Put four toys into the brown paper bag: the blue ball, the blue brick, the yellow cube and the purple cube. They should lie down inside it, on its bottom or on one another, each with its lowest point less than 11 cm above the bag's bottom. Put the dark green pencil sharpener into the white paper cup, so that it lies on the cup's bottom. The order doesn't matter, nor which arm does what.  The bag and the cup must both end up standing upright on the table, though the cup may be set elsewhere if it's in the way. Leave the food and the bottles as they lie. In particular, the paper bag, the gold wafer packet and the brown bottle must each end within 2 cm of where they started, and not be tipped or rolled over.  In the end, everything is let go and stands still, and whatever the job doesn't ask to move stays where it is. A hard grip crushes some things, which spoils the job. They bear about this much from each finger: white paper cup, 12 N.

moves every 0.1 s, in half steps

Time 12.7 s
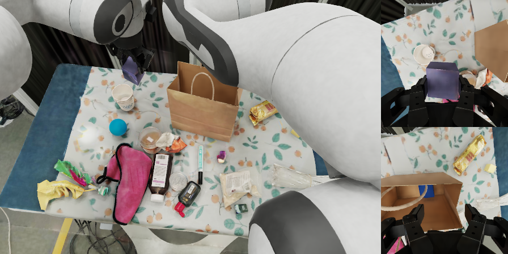C562 R534641368517598493592481467064e543558256 L465646377492599505592510463043e431556264

R675522459507518511500 L630410478499494512490
R671530460511520511500 L638428477499494512490
R665540462513522511500 L647454480497494512490
R659550465513524513500 L651476482497494510490
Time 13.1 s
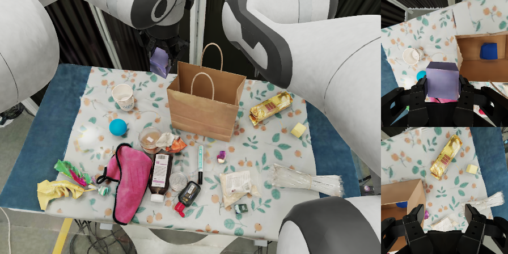C562 R561644364513599494589486456064e548556251 L487635374488599507593514466043e436557265

R652566472513524513500 L643492487497494510490
R648580476513524513500 L633502488497496508490
R633604482511524511500 L610504490497496506490
R619626487511524511500 L592502492495498507490
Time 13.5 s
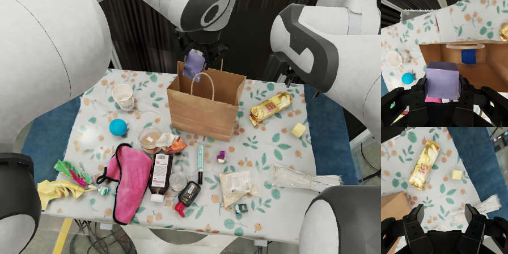C562 R584654360507600496583492445064e553556252 L509636371486599508593516467043e443562271

R598650494509524511500 L564498495494498505490
R586664497509524511500 L544494497496498504490
R570666501509520509500 L522492500
R561660502509518507500 L504490500
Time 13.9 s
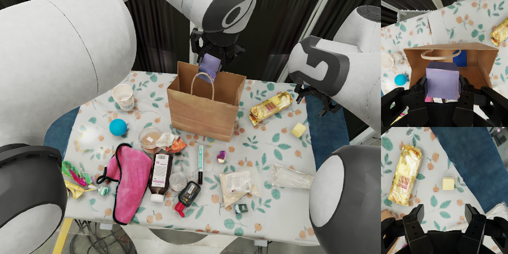C562 R597676359502600498577497437064e558560260 L517637371486599507593516468043e448565275

R543638503506512503500 L496488496496500504490
R530620503506508501500 L491488495496500504490
R517590504506504501500 L491488493496500504490
R511566505506502501500 L491490493496500504490
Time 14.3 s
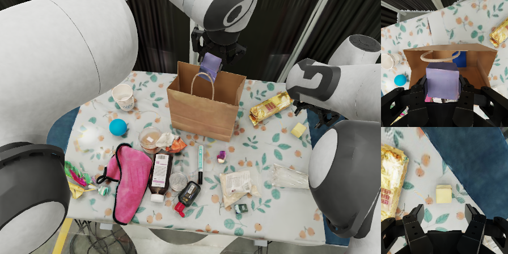C562 R601694358500600497575498434064e562566269 L517637371486599507593516468043e448565275

R507538505506502501500 L491490493496500504490
R507520505508502501500 L491490493496500504490
R507508507508502501500 L491490493496500504490
R507506505508502499500 L491490491496500504490
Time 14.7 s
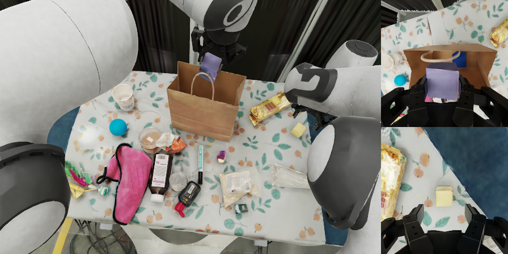C562 R601696359500600497575498434064e563567271 L517637371485599507593516468043e448566276

R506506503506502499500 L491490491496500504490
R506506503506504499500 L491492493
R506506503506504499500 L493494495
R506506503506504499500 L493494495
R506506503506504499500 L493494495
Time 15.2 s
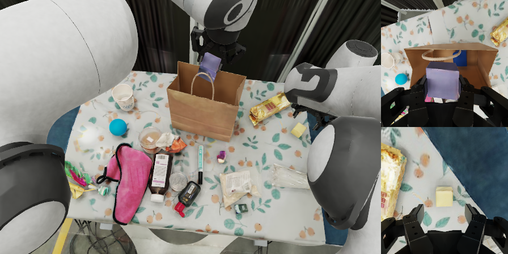C562 R601696359500600498575498434064e563567271 L517636371485599507593516468043e448566276

R506506503506504499500 L493494495
R504506502506502501500 L493494495
R502508498 L496496496
R500506496 L496496498
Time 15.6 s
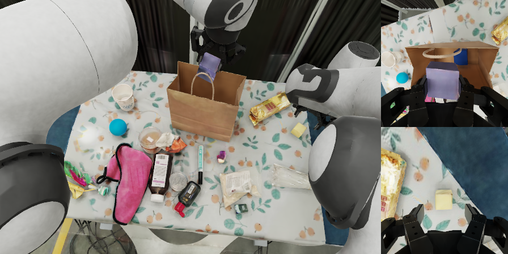C562 R603697359501600500574500433064e563568271 L516636370484599506593517468043e448566276

R498504496
R496504498
R494502499
R494502499
R496502498
R496502498
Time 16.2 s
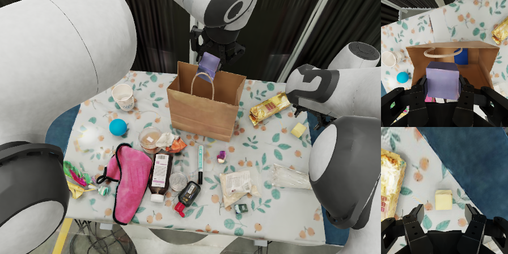C562 R603697359500600500574500433064e563568271 L516635370484599506593517468043e448566276

R496502498
R496502498
R496502498
R496502496
R498502496
hold
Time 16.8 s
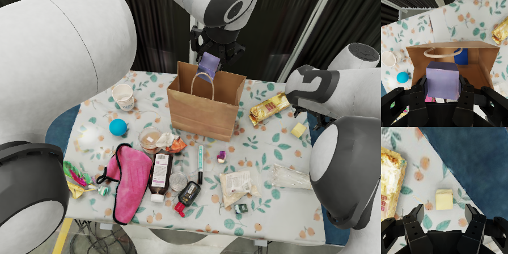C562 R602697359500600501575500433064e564568271 L516635370484599506593517468043e448566276

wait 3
L498522500
L496544502
R500514502 L492582503
R500532502 L488612505
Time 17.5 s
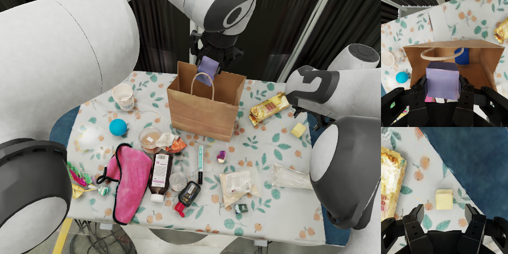C562 R602698359500600501575501434064e564568271 L515641370483598504593518468043e448566277

R500552504 L485634508
R500568504 L483642506
R503570506 L479642506
R503564506 L478638504
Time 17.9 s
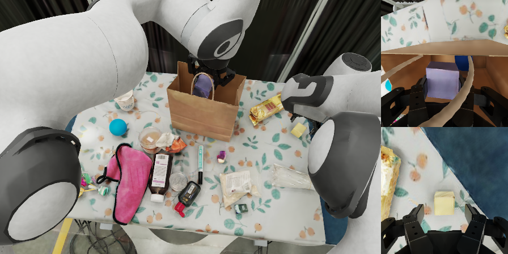C562 R602706359500600501575501433064e565571274 L513662371482598503593518467043e449569280

R503548508 L479630506
R503534510 L479624506506498497490
R505518512 L481606506506498497490
R505508512 L485592506506498497490
